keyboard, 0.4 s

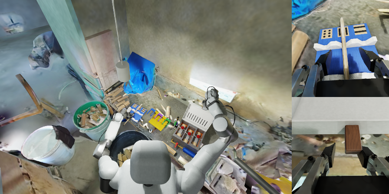R 621 979 763, 29 87 39, -82 1 58, 44. L -150 1240 864, 38 65 66, 84 7 -55, 57. Camera 1335, 1 74 67, 100 -1 0

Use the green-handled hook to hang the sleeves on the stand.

R> a36 r39 s29 L> x1
